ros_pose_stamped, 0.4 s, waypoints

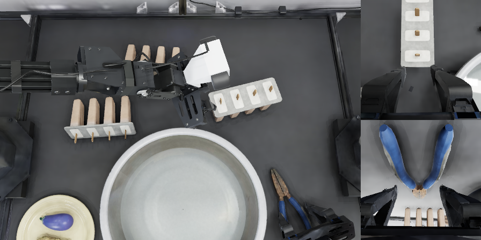R -131 -250 31, 55 21 -81, -34 94 1, 62. L 107 -54 150, 15 -59 -79, -97 -25 0, 36. Camera -149 3 795, 30 1 -95, 0 -100 -1
right_pose: {position: {x: -0.1311, y: -0.2499, z: 0.0312}, orientation: {x: -0.161, y: 0.938, z: 0.058, w: 0.302}}
right_gripper: {position: 0.0617}
left_pose: {position: {x: 0.1074, y: -0.0540, z: 0.1497}, orientation: {x: 0.749, y: -0.579, z: 0.255, w: 0.198}}
left_gripper: {position: 0.0356}

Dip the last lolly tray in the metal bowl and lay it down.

right_pose: {position: {x: -0.0929, y: -0.2462, z: 0.0869}, orientation: {x: -0.162, y: 0.961, z: 0.046, w: 0.217}}
right_gripper: {position: 0.0626}
left_gripper: {position: 0.0360}
